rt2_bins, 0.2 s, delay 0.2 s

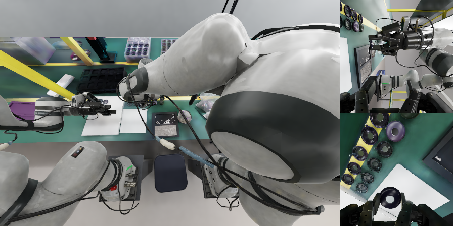R 414 206 105, -8 34 -94, -81 -57 -14, 43. L 341 356 179, -4 -100 0, 1 0 100, 62. Camera 72 5 718, 41 -2 -91, -2 -100 1

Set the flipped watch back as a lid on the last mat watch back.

0 140 123 115 106 120 139 184 128 128 128 128 128 128 77
